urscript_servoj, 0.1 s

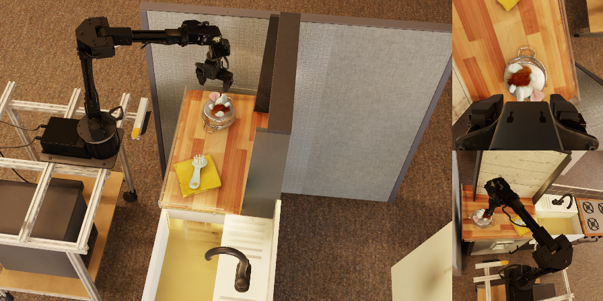R joints 25 7 9 2 76 131, 281 140 146, 0 -1 -100, -97 25 0, 55. Camera 449 -798 1209, -8 57 -82, 99 15 0
servoj([0.4449, 0.1208, 0.1575, 0.0271, 1.3300, 2.2856])
rq_move(6)

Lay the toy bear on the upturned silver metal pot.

servoj([0.4314, 0.1020, 0.1566, 0.0265, 1.3331, 2.2683])
rq_move(0)
